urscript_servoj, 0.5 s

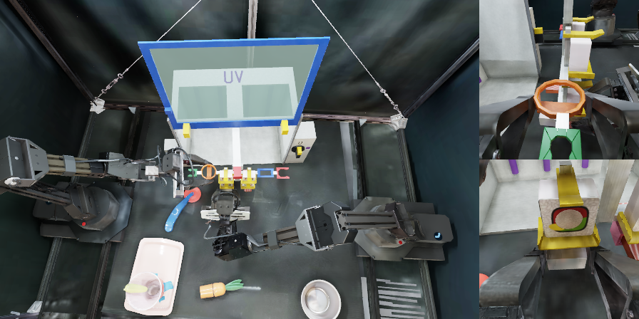R joints 12 51 -18 109 -91 -54, 95 49 73, 96 3 -27, 3 -100 -1, 35. L joints 27 -9 64 27 -43 -12, 115 101 161, 14 -96 -26, -99 -13 -6, 45. Camera -192 -4 1000, 39 2 -92, 6 -100 1
servoj([0.2146, 0.8932, -0.3142, 1.8983, -1.5829, -0.9437]) # right
rq_move(113) # right
servoj([0.4751, -0.1550, 1.1237, 0.4729, -0.7463, -0.2142]) # left
rq_move(71) # left

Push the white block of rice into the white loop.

servoj([0.2223, 0.8898, -0.3047, 1.9009, -1.5827, -0.9409]) # right
rq_move(255) # right
servoj([0.4757, -0.1577, 1.1253, 0.4784, -0.7451, -0.2258]) # left
rq_move(1) # left
